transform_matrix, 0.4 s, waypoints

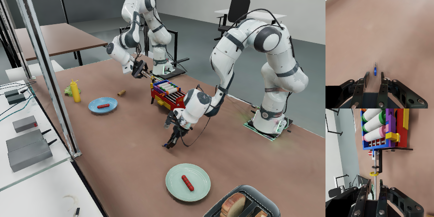R 346 -241 189, -72 0 -70, 69 -7 -72, 23. L 572 281 24, 28 -34 -90, -80 -60 -2, 30. Camera 1126 908 806, -53 -65 -55, -78 63 0
right matrix: 0.054 0.695 -0.717 0.346 0.997 -0.075 0.002 -0.241 -0.052 -0.715 -0.697 0.189; gripper: 0.023
left matrix: 0.529 -0.802 0.277 0.572 -0.725 -0.596 -0.344 0.281 0.441 -0.019 -0.897 0.024; gripper: 0.030

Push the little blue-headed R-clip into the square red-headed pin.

right matrix: 0.060 0.700 -0.712 0.346 0.997 -0.077 0.008 -0.241 -0.049 -0.710 -0.702 0.190; gripper: 0.022
left matrix: 0.528 -0.803 0.276 0.573 -0.725 -0.595 -0.346 0.281 0.442 -0.017 -0.897 0.022
